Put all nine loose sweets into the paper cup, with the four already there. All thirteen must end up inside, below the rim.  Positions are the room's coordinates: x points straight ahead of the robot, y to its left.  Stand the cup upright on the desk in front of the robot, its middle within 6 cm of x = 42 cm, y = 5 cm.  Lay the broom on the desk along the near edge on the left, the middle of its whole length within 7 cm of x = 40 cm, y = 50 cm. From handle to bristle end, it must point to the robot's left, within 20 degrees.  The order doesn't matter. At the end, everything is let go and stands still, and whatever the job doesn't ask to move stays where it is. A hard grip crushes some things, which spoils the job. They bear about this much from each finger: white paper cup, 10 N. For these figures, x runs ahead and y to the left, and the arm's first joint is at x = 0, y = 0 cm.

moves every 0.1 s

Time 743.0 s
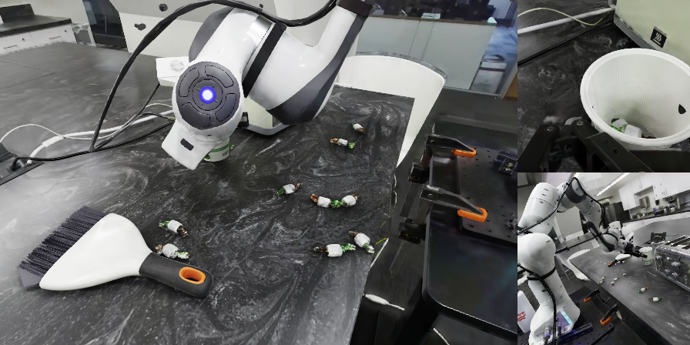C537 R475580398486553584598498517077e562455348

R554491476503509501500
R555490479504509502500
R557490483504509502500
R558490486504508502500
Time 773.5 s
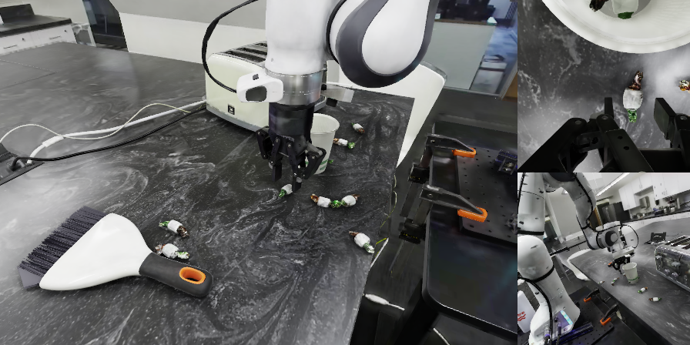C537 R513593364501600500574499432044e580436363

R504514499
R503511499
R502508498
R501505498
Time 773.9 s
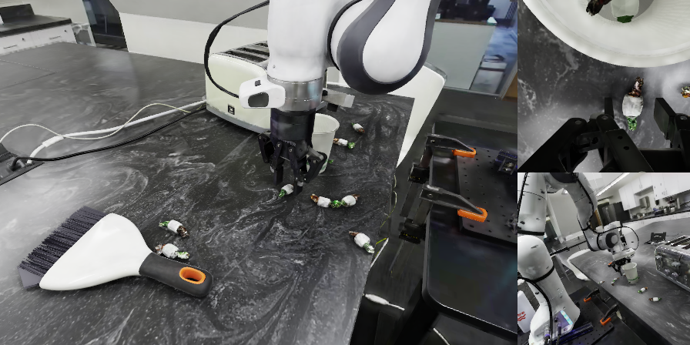C537 R513595364501600500574499433044e579437363

R500504498
R500503498
R500503499
hold
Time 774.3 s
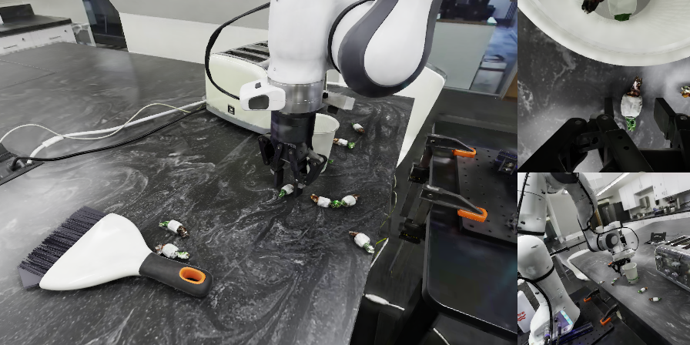C537 R513596364501600500573499432044e578438363

hold
hold
hold
hold
R499499500500501500460
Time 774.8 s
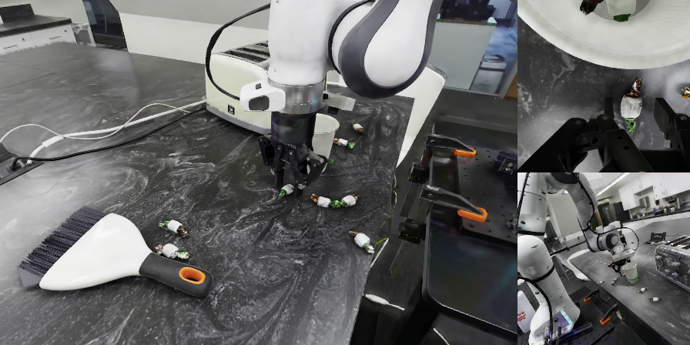C537 R514596364501600500573499432042e578438363

R499499500500501500460
R499499500500501500460
R500499500500500500469
R500499500500500500477
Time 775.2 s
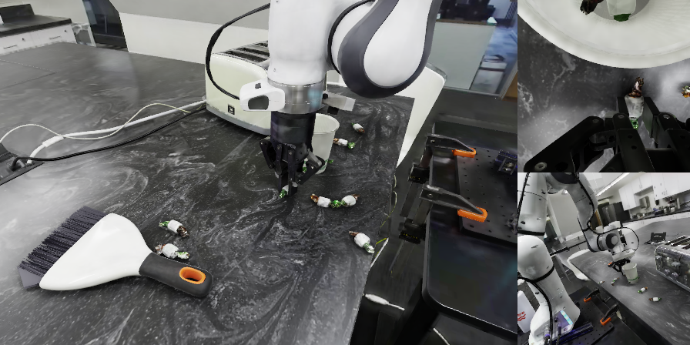C537 R513596364501600500573499431020e578438363

R500499500500500500479
R500478500500500500479
R500457500500500500479
R502436500
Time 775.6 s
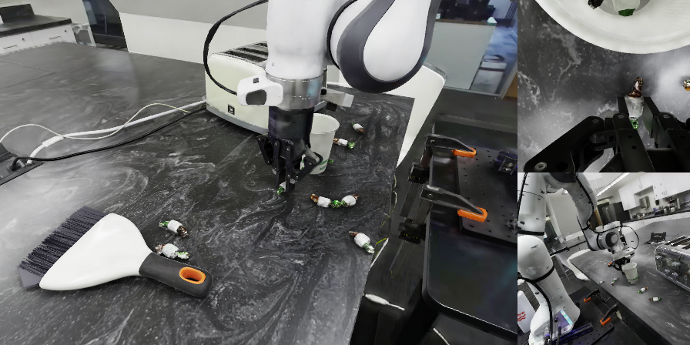C537 R511592364499600500572501431020e581436362

R506422500
R513416502
R519417504500500498490
R529435514500501498490
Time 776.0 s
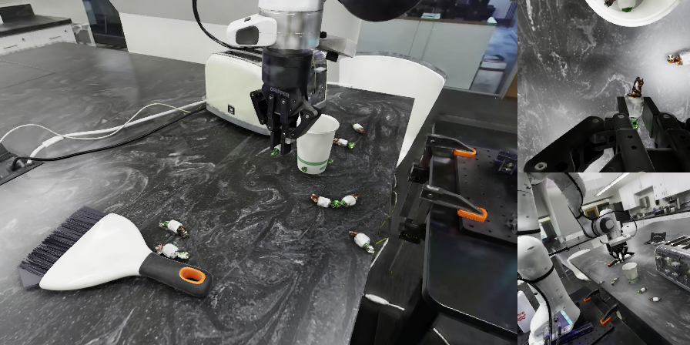C537 R509570365498600501571502430020e594426358

R537454524499503498490
R541471530499504498490
R544486534498505498490
R543495536498505498490
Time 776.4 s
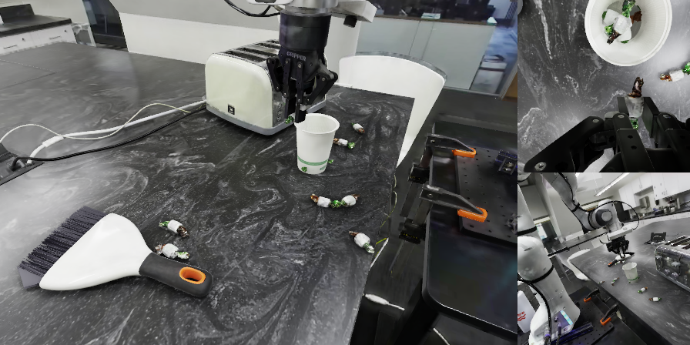C537 R517562375499600502567502426020e605421355

R541499535498504498490
R536511531498504499490
R531520525498504499490
R525525520499504500490
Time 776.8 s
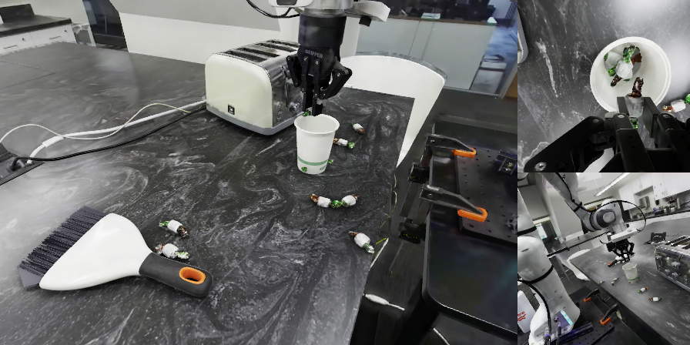C537 R526565385500600501563501422020e607421357

R517529511
R510530505
R506528502
R503524501
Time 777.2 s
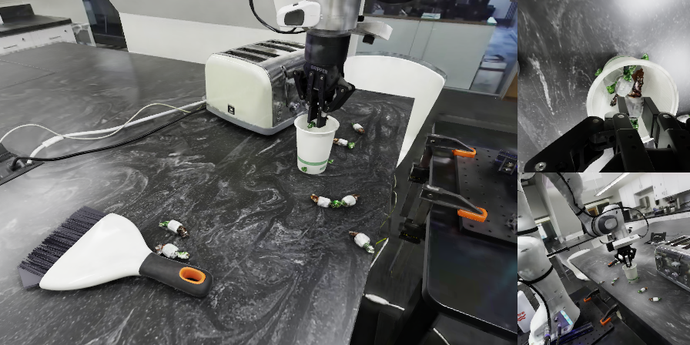C537 R529572387500600501562500421020e603422360

R503520501
R502516502
R502513502
R501512502
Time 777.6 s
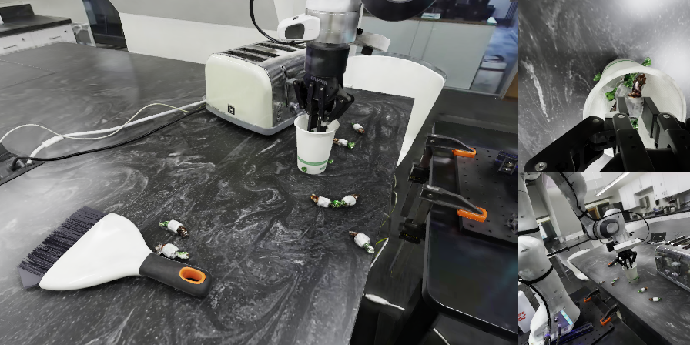C537 R529577387500600501562500422020e600424362

R501512501
R500511501
R500508501
R500506501
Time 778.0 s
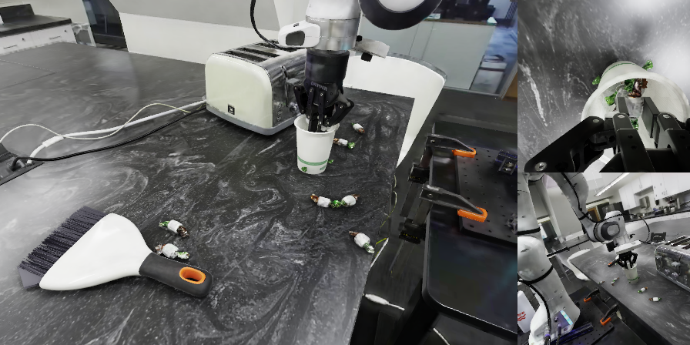C537 R529579387500600501562500422020e598425364

R499503501
R499502501
R499502501
R499502501
hold
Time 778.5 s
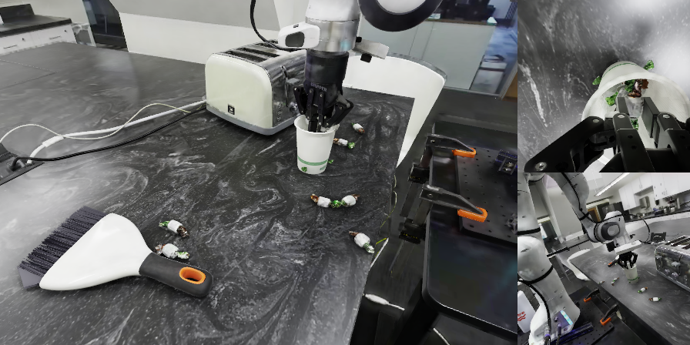C537 R529579387500600501562500422020e598425364

hold
hold
hold
hold
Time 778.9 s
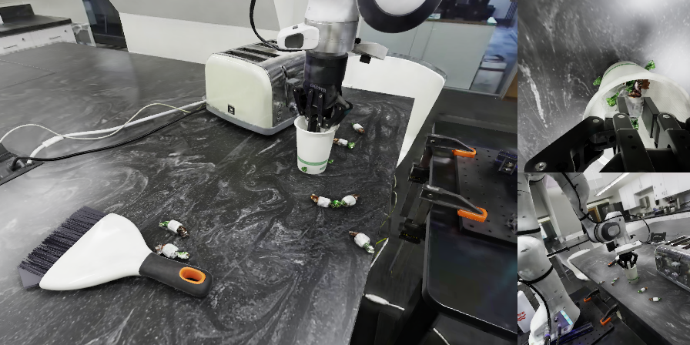C537 R529580387500600501562500422020e597426364

hold
hold
R501499500500500500514
R501499500500500500510
R500477500500501500509
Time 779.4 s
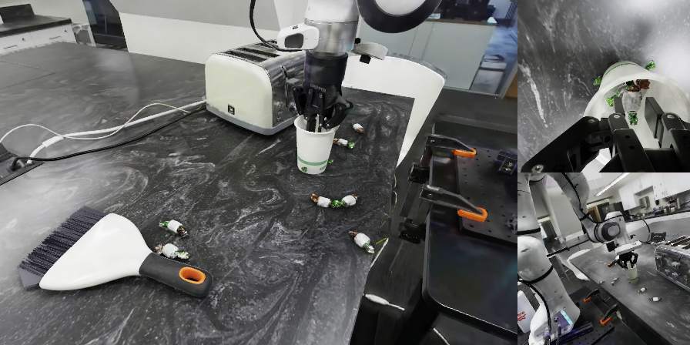C537 R529580387500600501562500422028e598425364

R499455500500502500500
R504439488499504500500
R512430475499505499500
R520447461499504499500
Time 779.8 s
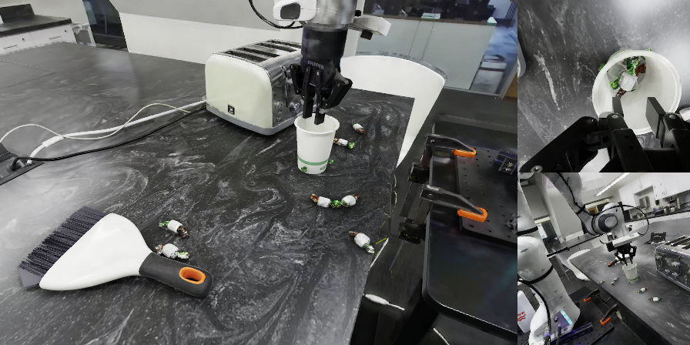C537 R527567386499600501559501419029e606421358

R528469451499504499500
R533490447498504499500
R533508448498504498500
R530517453498504499500
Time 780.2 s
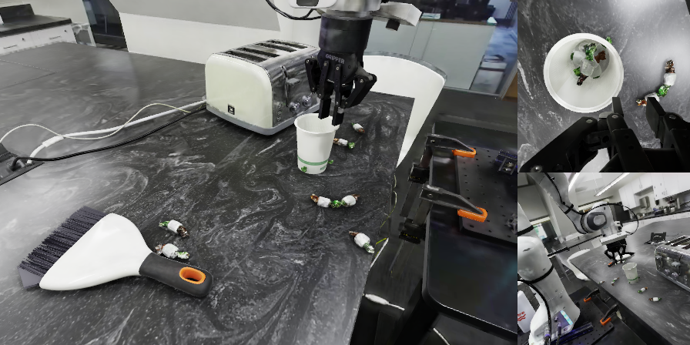C537 R533564372500600501557500418029e614418350

R525522458499504500500
R521529463499505501500
R518534467499505501500
R515537471499504500500
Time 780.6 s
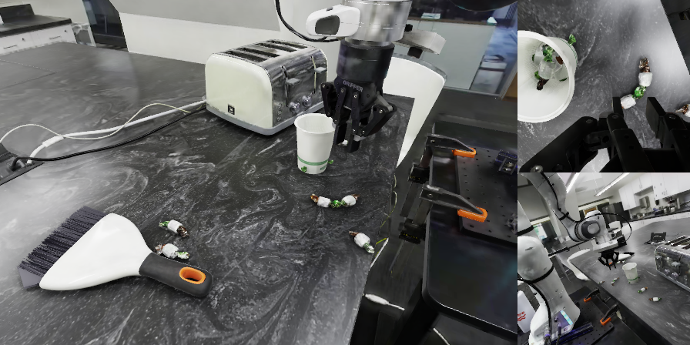C537 R538571362500600501554501416029e612419349

R512531479499503499500
R508529485
R505526490
R504524492
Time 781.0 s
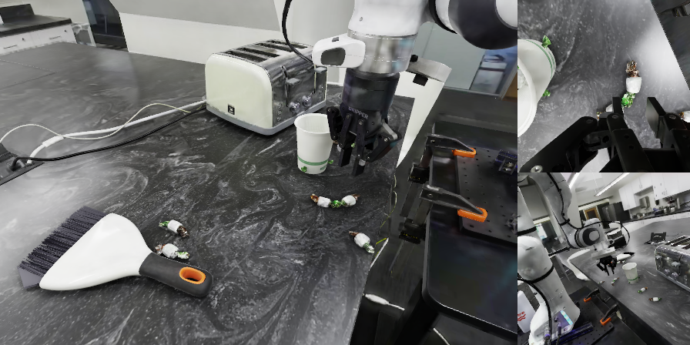C537 R540580357500600500553500415029e604421353

R504522494
R503519495
R502515496
R500513497
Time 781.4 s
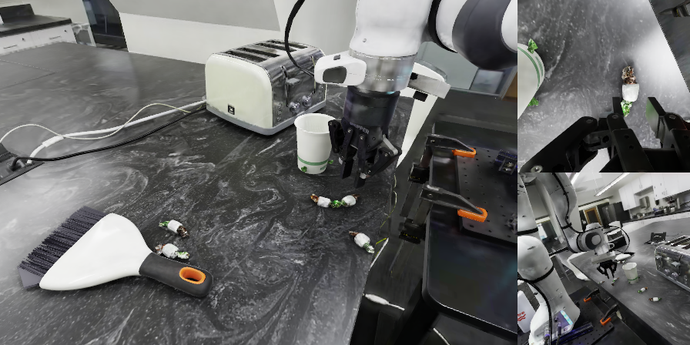C537 R541585356500600500552500415029e599424356

R500511497
R500511497
R500510497
R500508498
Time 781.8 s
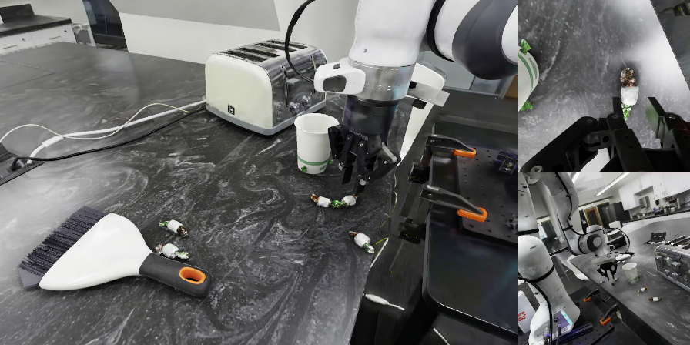C537 R541588355500600500552500415029e595425356

R499505499
R499502500
hold
hold
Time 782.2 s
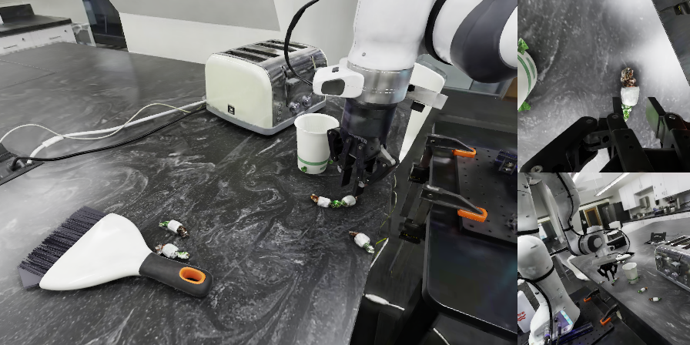C537 R541589355501600500552499415029e594426357

hold
hold
R500507499500502500515
R500512499500503500515
R500515498500503500511
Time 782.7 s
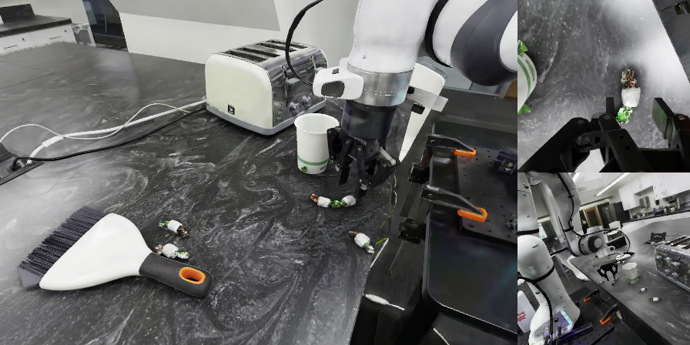C537 R541590355500600500551500414043e593427357

R499516498
R499515498
R498513499500502500500
R498512499
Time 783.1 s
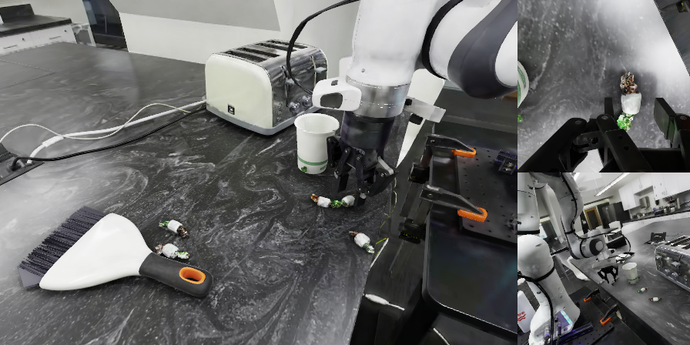C537 R541594355501600500549500413044e588429356

R498512499
R498509499500502500500
R499506500
R499504500
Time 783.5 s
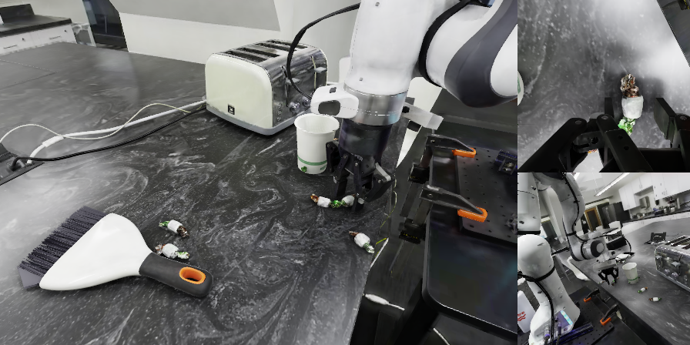C537 R541596355501600500548500412044e585431356

hold
hold
hold
hold
